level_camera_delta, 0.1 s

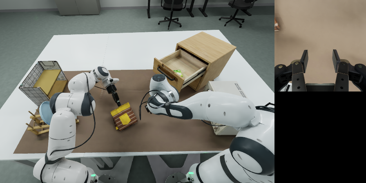R 105 837 506, 0 100 0, 93 0 37, 48. L -159 877 595, 46 41 -79, 21 -91 -35, 20. Camera 956, -1 77 64, 100 2 0

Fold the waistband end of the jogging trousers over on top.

R500500500500500500501 L490514506500502499507
